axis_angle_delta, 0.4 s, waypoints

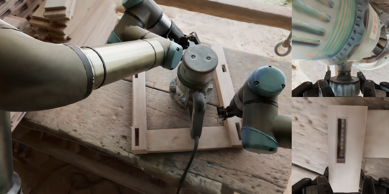R 455 -203 30, 19 1 -98, -18 98 -2, 51. L 630 -49 132, -4 -64 -77, -3 77 -64, 52. Camera 71 -1 768, 50 14 -85, 14 -99 -8

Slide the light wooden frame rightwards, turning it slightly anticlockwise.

right position: 0.8 -1.1 0.3; rotation: 0.32 -0.57 -0.76 0.7; gripper: 1.1
left position: 0.4 -0.8 -0.1; rotation: 0.84 0.51 0.19 0.6; gripper: 1.3
